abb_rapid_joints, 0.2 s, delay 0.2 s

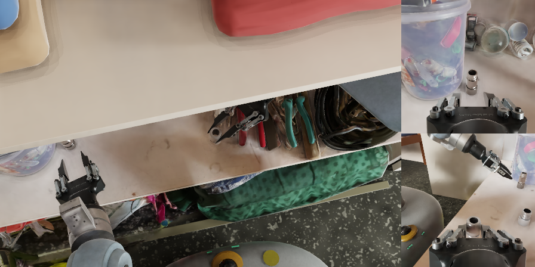R joints -19 57 -26 62 21 17 -81, 397 -35 61, -36 79 -50, 91 41 0, 26. L joints 86 -71 -19 -116 -28 21 -33, 414 269 47, 81 18 -55, 22 -98 0, 41. Camera 136 55 1003, 28 -6 -96, -22 -98 0
T_ROB_R: MoveAbsJ [-18.6,57.3,-25.6,62.5,21.2,16.6,-81.2], vmax, fine, tool0;
T_ROB_R: g_MoveTo 26.3;
T_ROB_L: MoveAbsJ [86.2,-71.1,-19.2,-115.6,-28.4,20.7,-33.0], vmax, fine, tool0;
T_ROB_L: g_MoveTo 40.9;

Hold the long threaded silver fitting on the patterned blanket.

T_ROB_R: g_MoveTo 0.0;
T_ROB_L: MoveAbsJ [79.8,-71.5,-19.1,-108.3,-29.1,20.4,-30.9], vmax, fine, tool0;
T_ROB_L: g_MoveTo 42.0;
